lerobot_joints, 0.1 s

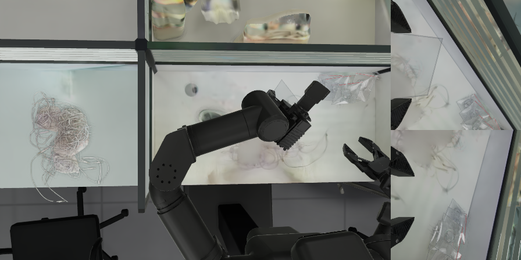R joints 36 -16 -40 -151 0 64 56, 307 -368 172, 65 27 -71, 38 -93 -1, 64. L joints 83 151 93 -103 146 48 63, 453 -36 299, 36 -28 -89, -60 -80 1, 98. Camera 378 314 1162, -2 -6 -100, -1 -100 6
{"right_j1.pos": 36.4, "right_j2.pos": -16.0, "right_j3.pos": -39.9, "right_j4.pos": -151.1, "right_j5.pos": -0.2, "right_j6.pos": 63.6, "right_j7.pos": 56.5, "right_grip.pos": 60, "left_j1.pos": 83.4, "left_j2.pos": 151.1, "left_j3.pos": 93.3, "left_j4.pos": -102.6, "left_j5.pos": 145.6, "left_j6.pos": 48.5, "left_j7.pos": 62.8, "left_grip.pos": 91}

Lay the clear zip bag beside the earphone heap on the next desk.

{"right_j1.pos": 36.4, "right_j2.pos": -16.0, "right_j3.pos": -39.9, "right_j4.pos": -151.1, "right_j5.pos": -0.2, "right_j6.pos": 63.6, "right_j7.pos": 56.5, "right_grip.pos": 60, "left_j1.pos": 77.2, "left_j2.pos": 144.1, "left_j3.pos": 94.6, "left_j4.pos": -101.9, "left_j5.pos": 151.7, "left_j6.pos": 54.3, "left_j7.pos": 64.0, "left_grip.pos": 80}
